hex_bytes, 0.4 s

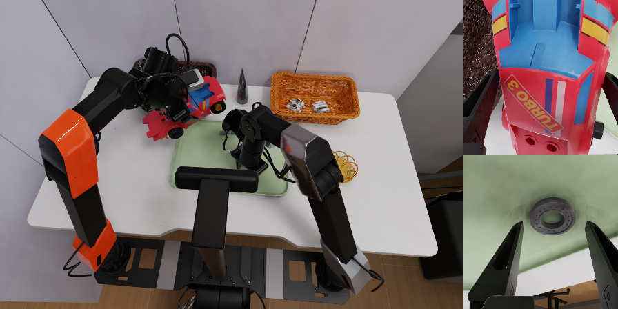R 49 769 363, -10 99 -10, 72 0 -70, 53. L -121 598 498, 35 80 49, 47 30 -83, 90. Camera 799, 0 87 49, 100 -1 0

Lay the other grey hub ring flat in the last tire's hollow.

8077F08408008008006D9800800800800800800777
